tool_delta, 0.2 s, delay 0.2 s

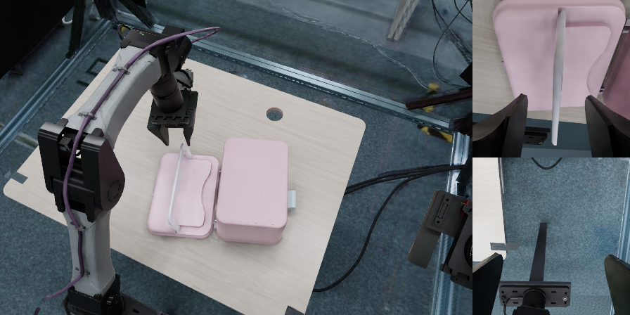R 305 499 97, 20 88 44, 91 -1 -41, 87. L -136 674 405, 8 100 -1, 99 -8 -8, 48. Camera 801, 0 88 47, 100 0 0

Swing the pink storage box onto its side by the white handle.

L504502542498503500499
